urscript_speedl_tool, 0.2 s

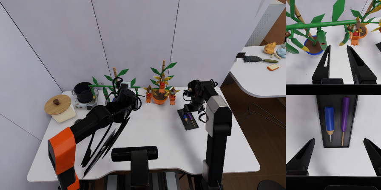R 284 742 464, 0 100 5, 98 -1 20, 94. L -67 552 449, 17 48 86, 98 -2 -18, 33. Camera 814, -1 77 64, 100 1 0

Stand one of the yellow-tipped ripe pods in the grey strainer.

speedl(in_tool([0.009, 0.000, 0.011, 0.01, -0.09, -0.03]), a=5) # right
rq_move(0) # right
speedl(in_tool([-0.001, 0.027, -0.002, -0.02, -0.01, 0.03]), a=5) # left
rq_move(166) # left
